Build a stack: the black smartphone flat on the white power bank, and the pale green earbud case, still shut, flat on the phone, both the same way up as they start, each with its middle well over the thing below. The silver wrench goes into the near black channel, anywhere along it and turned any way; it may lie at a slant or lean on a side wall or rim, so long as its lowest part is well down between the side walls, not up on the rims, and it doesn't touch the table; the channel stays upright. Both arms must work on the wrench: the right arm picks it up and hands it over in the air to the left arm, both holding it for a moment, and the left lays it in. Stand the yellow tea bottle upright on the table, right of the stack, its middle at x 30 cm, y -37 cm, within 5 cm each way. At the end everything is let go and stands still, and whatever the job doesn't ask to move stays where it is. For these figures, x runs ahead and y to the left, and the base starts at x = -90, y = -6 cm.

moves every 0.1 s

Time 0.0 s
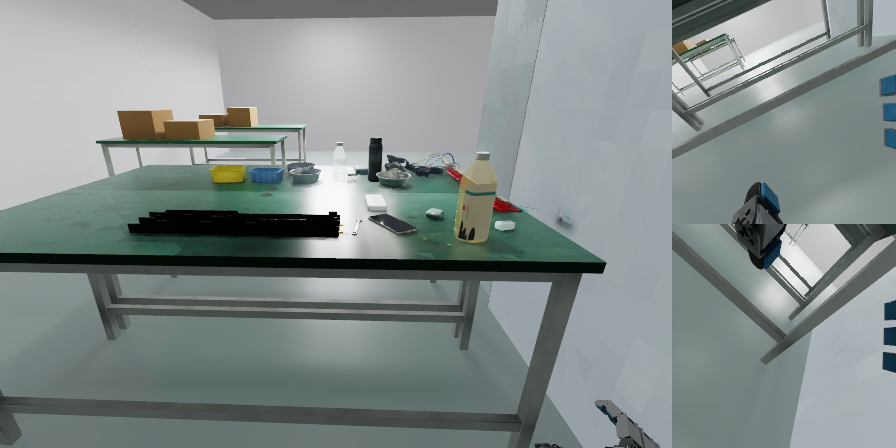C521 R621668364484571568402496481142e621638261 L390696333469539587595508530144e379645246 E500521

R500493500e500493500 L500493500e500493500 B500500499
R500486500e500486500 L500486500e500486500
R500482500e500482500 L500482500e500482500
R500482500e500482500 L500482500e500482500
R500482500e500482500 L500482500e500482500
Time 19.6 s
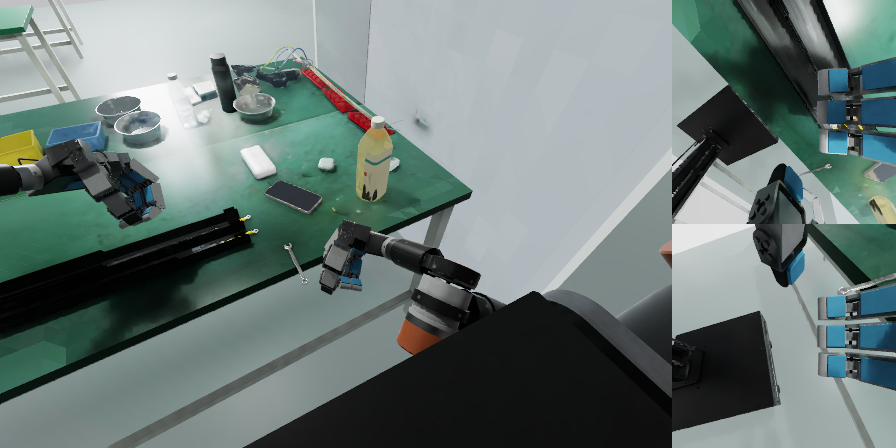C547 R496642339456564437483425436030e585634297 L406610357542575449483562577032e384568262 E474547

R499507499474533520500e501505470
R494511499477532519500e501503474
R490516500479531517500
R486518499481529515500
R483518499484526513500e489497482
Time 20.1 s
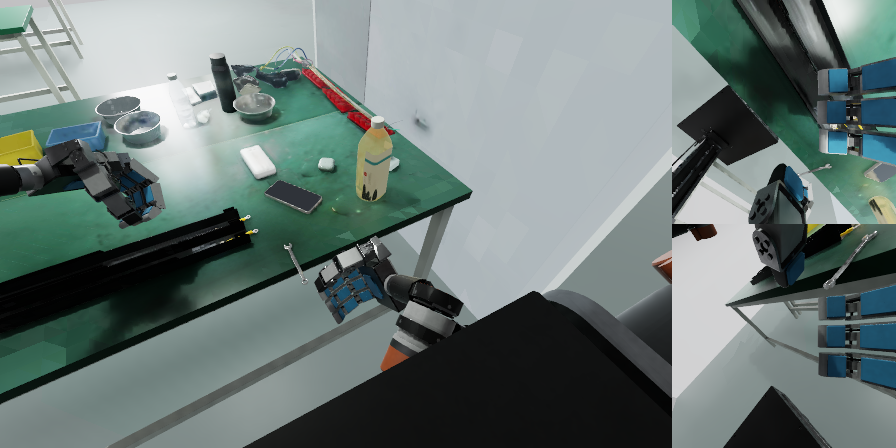C547 R491649340409517463489402482031e581635281 L406610357542575449483562577032e384568262 E474547

R482518500487524511500e490496493
R482519501489522509500
R485514499492516507500
R490509499495511505500
R495505500497505502500e499499509
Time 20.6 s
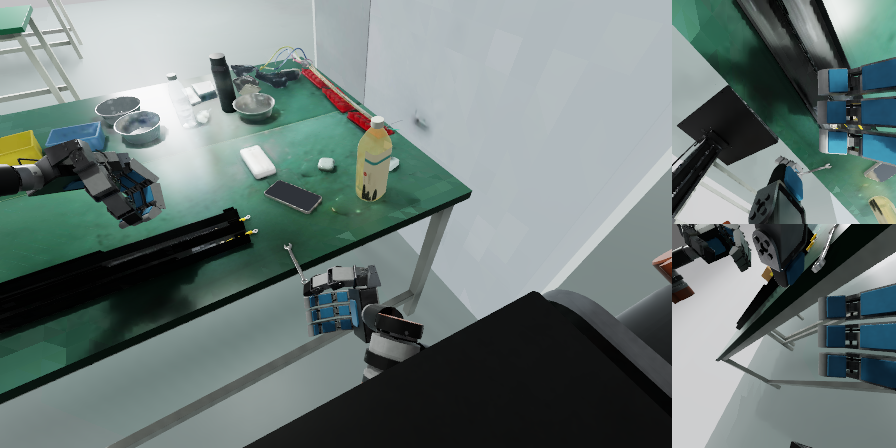C547 R484656340400499493501400500031e577633280 L406610357542575449483562577032e384568262 E474547

R499501499e500500507
hold
hold
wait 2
R498501504
R495501509500501500500
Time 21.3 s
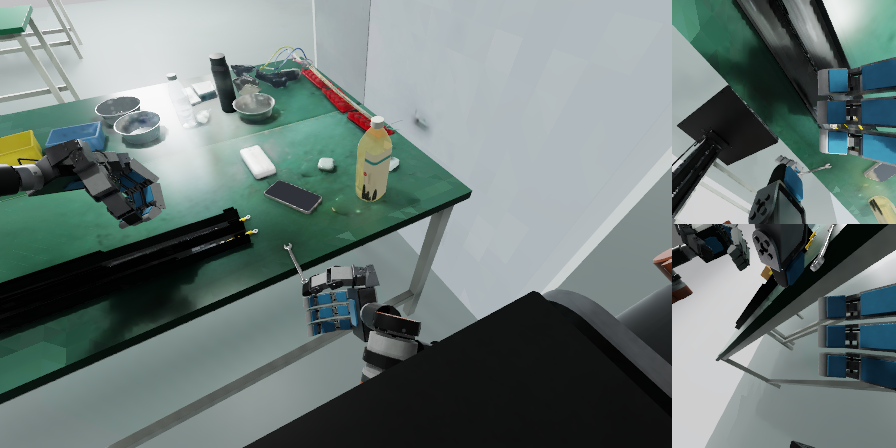C547 R483656341400500493500400500031e576633283 L406610357542575449483562577032e384568262 E474547

R493500513
R493499514500501500500e498498528
R493499515501502500500e499497532
R493500516
R493500513
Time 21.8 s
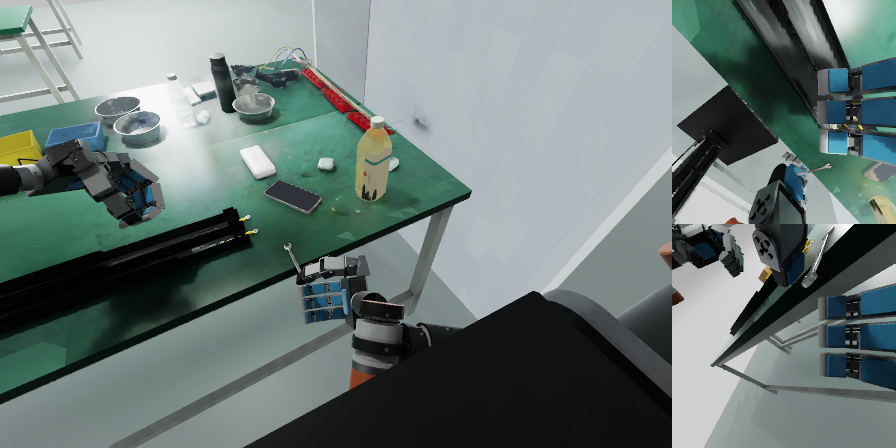C547 R479657349400500495500400500031e574632293 L406610357542575449483562577032e384568262 E474547

R495499511500501500500
R497499506e500497517
Re503498514
hold
hold
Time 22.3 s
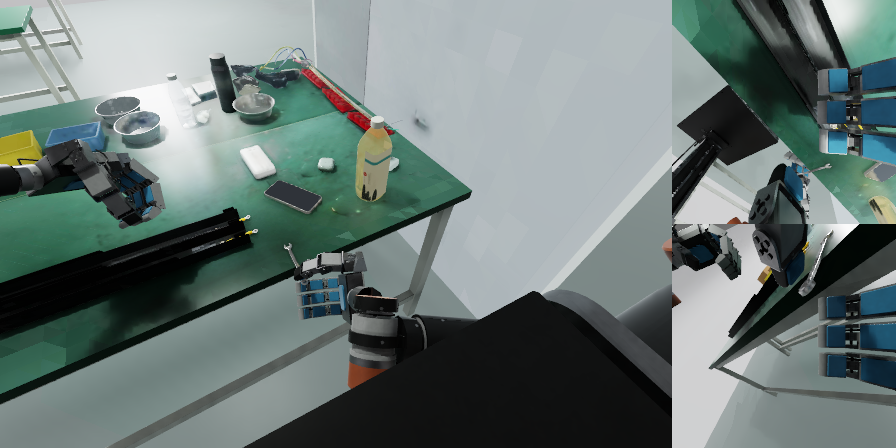C547 R478656351400500496500400500031e574631297 L406610357542575449483562577032e384568262 E474547

hold
R500500500500500500468
R500500500500500500468
hold
hold
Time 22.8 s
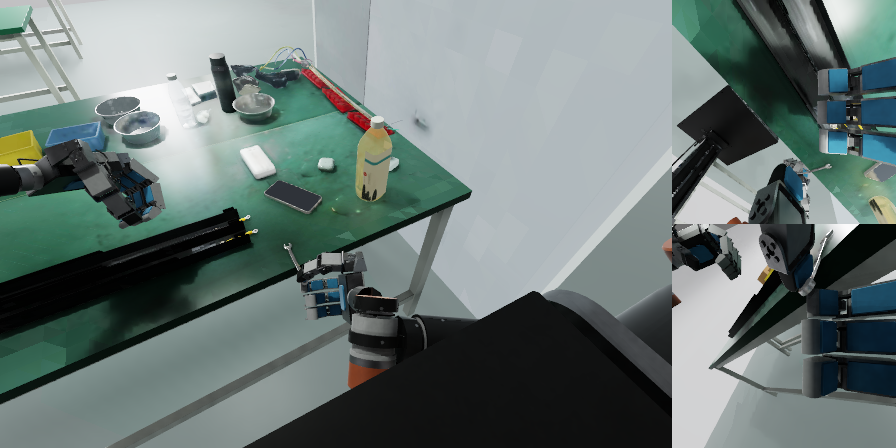C547 R478656351400500496500400500000e574631297 L406610357542575449483562577032e384568262 E474547

hold
R503498494
R505497489
R506492481502496499500
R506486476504493498500e513502510
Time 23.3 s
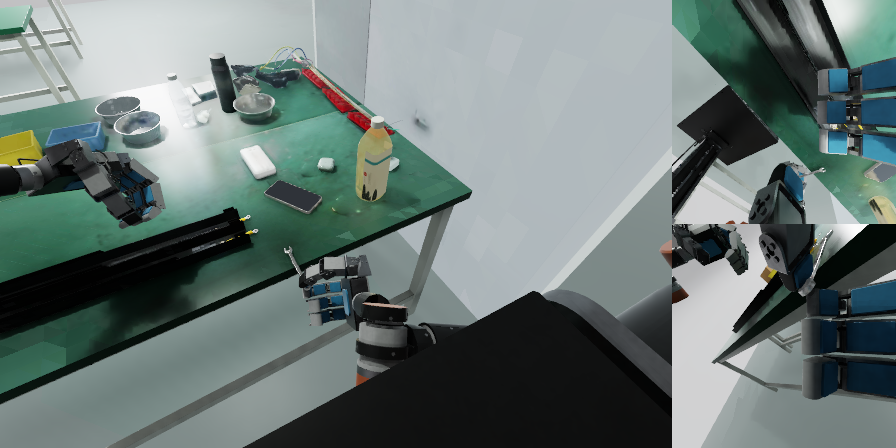C547 R480654344400501493499400498000e576631298 L406610357542575449483562577032e384568262 E474547

R493472485513479495500e512495537
R479458496523465491500
R471454506526465492500
R465455509527466492500
R461462514525472493500
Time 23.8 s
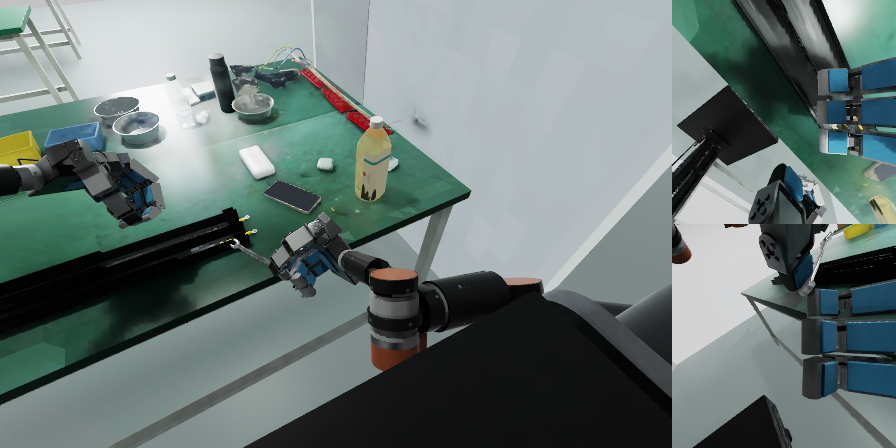C547 R466633343423530443499411455000e576621321 L406610357542575449483562577032e384568262 E474547

R457468519522476496500
R454475521520480496500e480460533
R454479523519483497500e475461524
R458481521516486498500
R463483519514488498500
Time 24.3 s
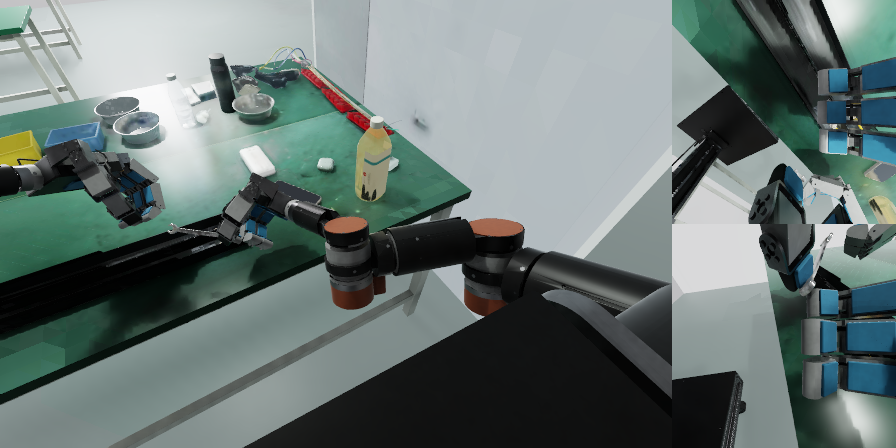C547 R442622354448556435514431429000e565603335 L406610357542575449483562577032e384568262 E474547

R474489512510492499500
R485493508506496500500
R493497503503498500500
R499499501e498503496
Re499504496
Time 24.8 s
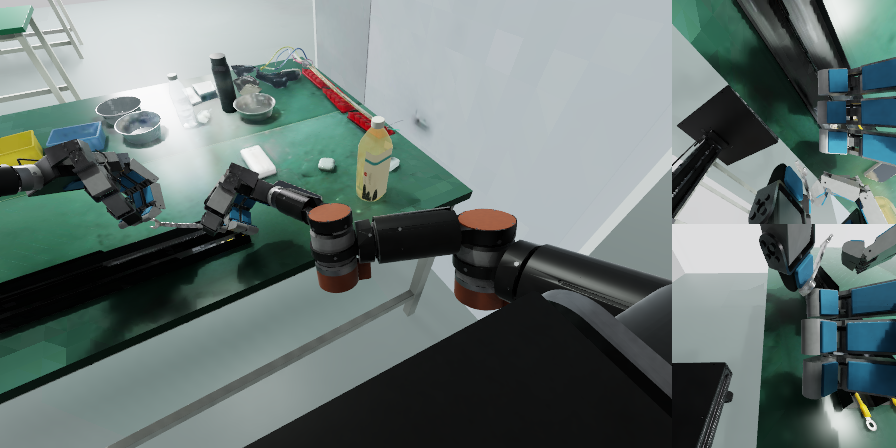C547 R437619357452561437518437424000e560599335 L406610357542575449483562577032e384568262 E474547

hold
hold
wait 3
L504502499
L508504499499499500500
L511507498
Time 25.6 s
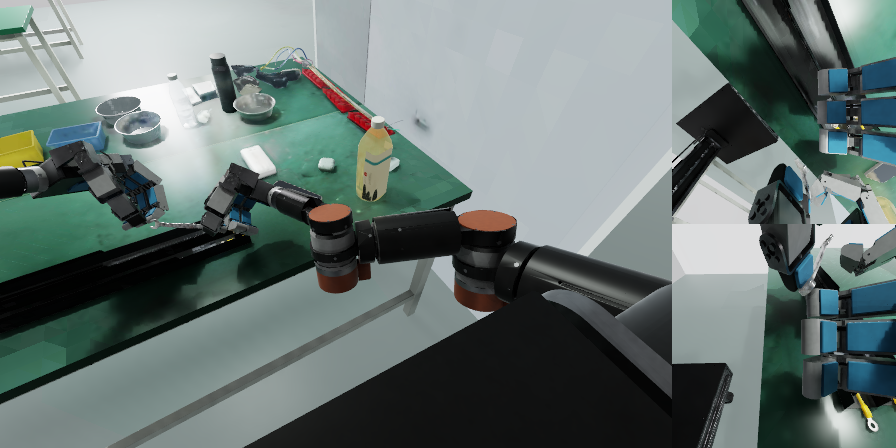C547 R437619356452561437518437425000e560599334 L408611357543574449482563576032e387571262 E474547

L513508498499500499500
L514509497
L514507497
L512507498
L510506499499500499500e499508497
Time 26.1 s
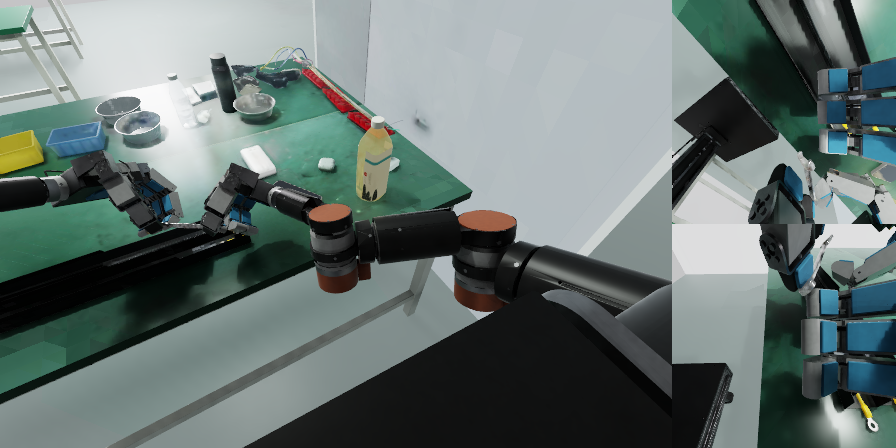C547 R437619356452561437518437425000e560599334 L415615356544573448483564575032e392577261 E474547

L505503499e496504498
L499502499
hold
hold
L500500500500500500467
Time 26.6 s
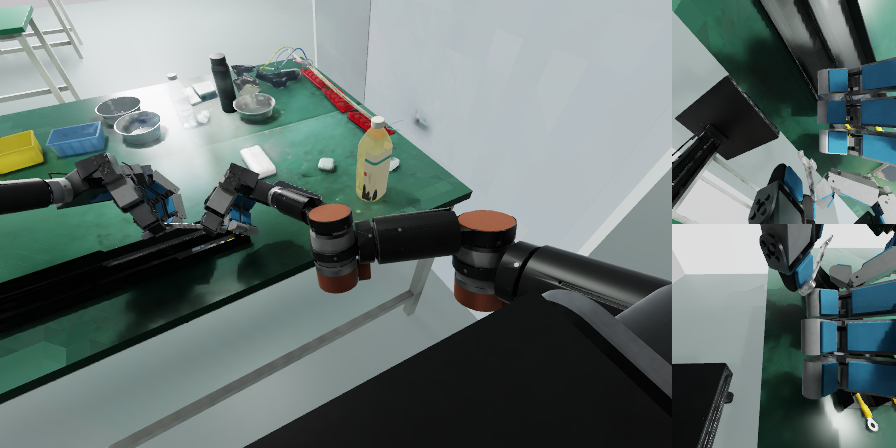C547 R437619356452561437518437425000e560599334 L416615355544573447484564575016e391578261 E474547

L500500500500500500467
hold
hold
hold
hold
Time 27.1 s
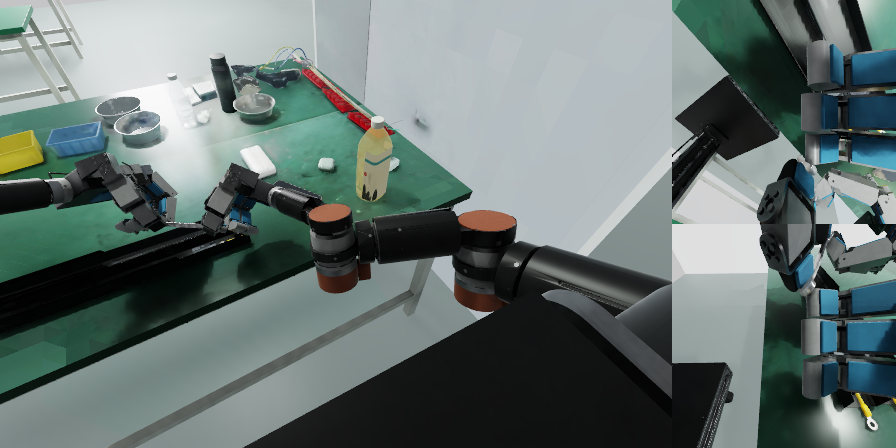C547 R437619357452561437518437425000e560599334 L416615355544573447484564575000e391578261 E474547

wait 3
R499499500500500500536
R499499500500500500536
R500499499500499500521
hold
hold
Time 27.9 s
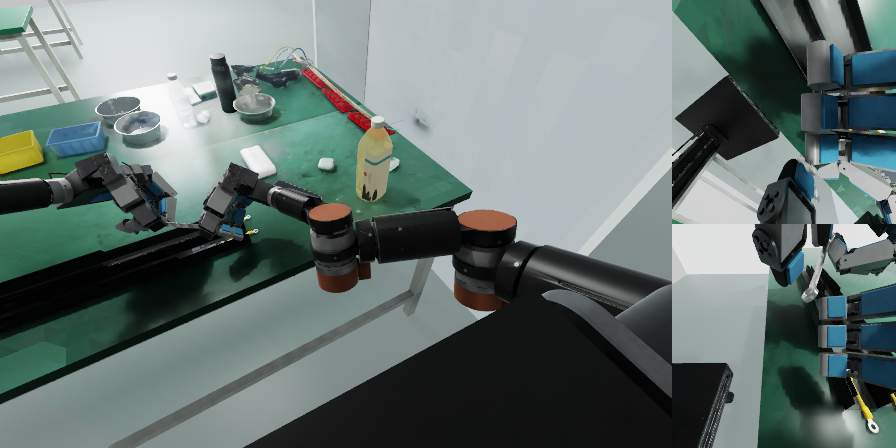C547 R437619356452561437519437425033e561599335 L416615355544573447484564575000e391579261 E474547

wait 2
R507500502
R513500503
R529501504500502501500 L494502500503499502500
R542501504501504503500 L488504500506499504500
R554503499503508509500e550543490 L475512499513498508500
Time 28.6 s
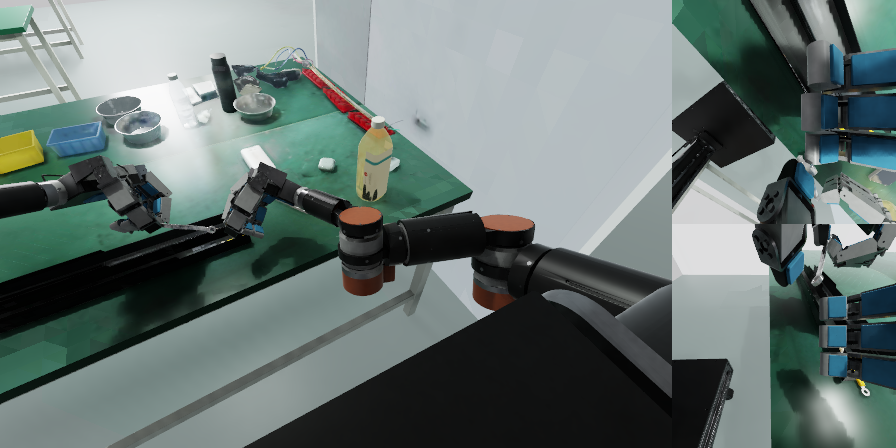C547 R451619357446560441518440422034e574606336 L411616356541579454479557580000e392586259 E474547

R562503492504512513500e557551476 L464516498518497512500e496555477
R566506489504513514500 L457522497520494516500e491559469
R565506488506512514500 L450524497522493520500
R565506488506512513500 L455523496520492519500
R565506488506512512500 L460521496517491518500
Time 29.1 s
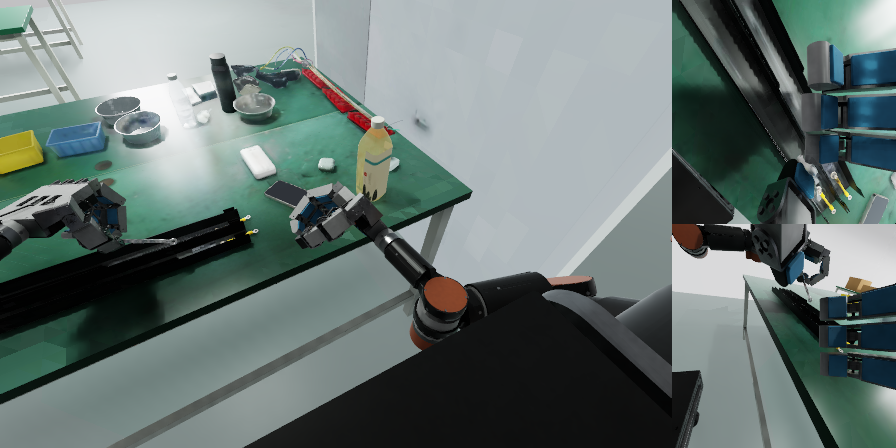C547 R486619352419546463514453413034e605626321 L387626355513599493457512590000e391612244 E474547

R565506491506511511500 L473514497510494513500
R565506494506510511500 L485510497505496507500e491514484
R566505500504508510500 L493504499503498503500e489507490
R566505504502507509500e554488476 L499502499
R565502510499506509500e552483478
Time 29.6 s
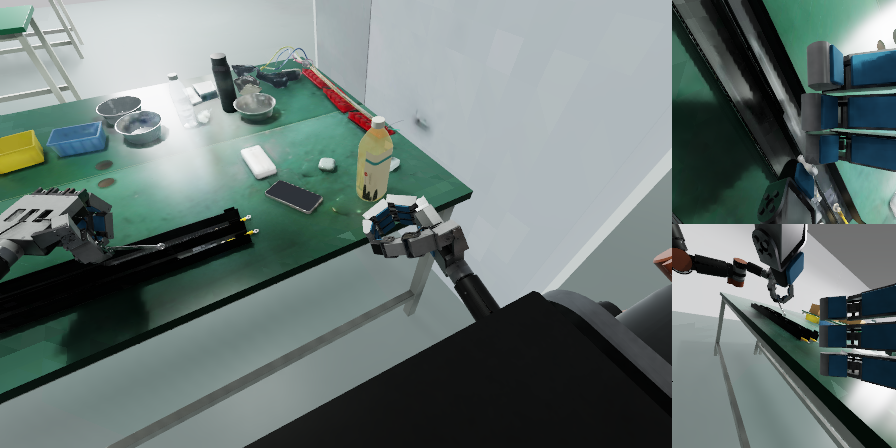C547 R521619352406528480508462408034e634624308 L381630354503600501452501588000e389619237 E474547

R564503514497505508500
R562501519496504508500
R561500523494503507500
R561500525493503507500 Le492500498
R561500525493503507500 Le491500497
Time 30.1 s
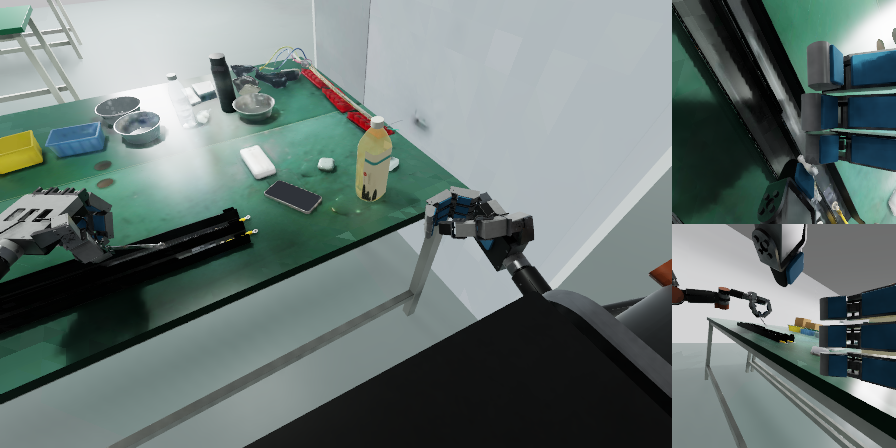C547 R554619363402509484510453412034e657606305 L381629354503600501452501588000e388619237 E474547

R560500525494503507500
R560500525494503507500
R552500521495502506500
R545500518496502505500e514472496
R530500513497502503500e509483496
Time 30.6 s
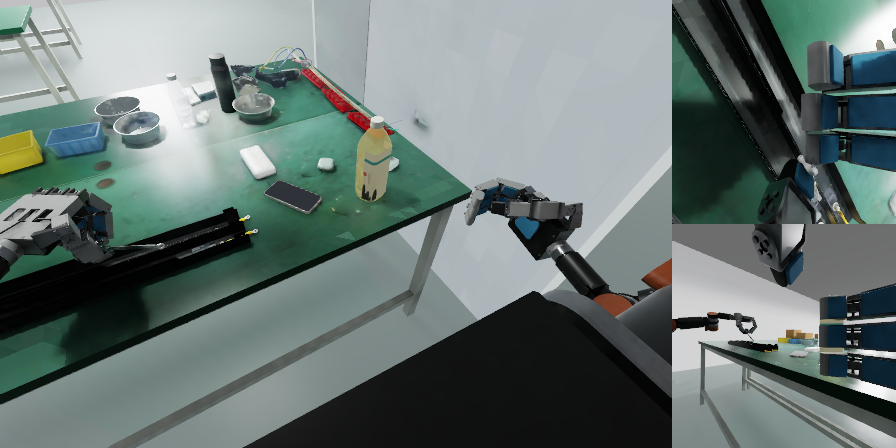C547 R582618375401494488513446417034e668588304 L381629354503600501452500588000e387619237 E474547

R518501507498501501500
R508500503
hold
hold
hold
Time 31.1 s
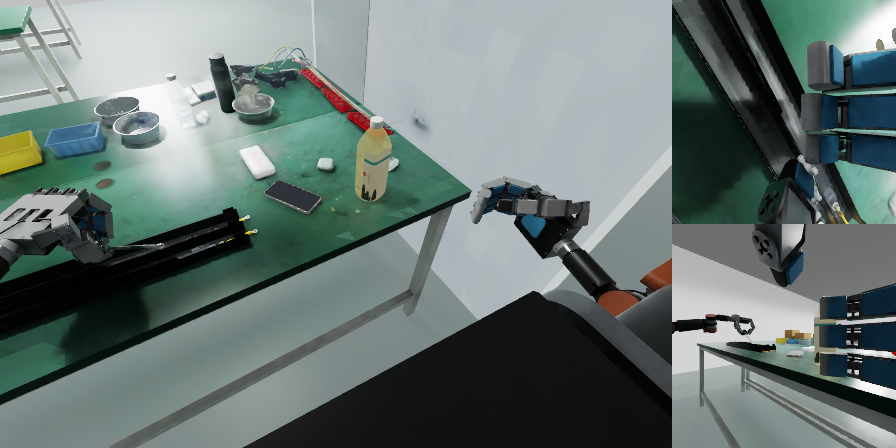C547 R585618376401493489513445417034e669586304 L381629354503600501452500588000e387619236 E474547

R500500500500500500540 L502507501500501500500
R500500500500500500540 L504514501500503500500
R500500500500500500540 L508523501500504499500
R500500500500500500540 L510530501501505499500
R500500500500500500540 L507525500500503499500
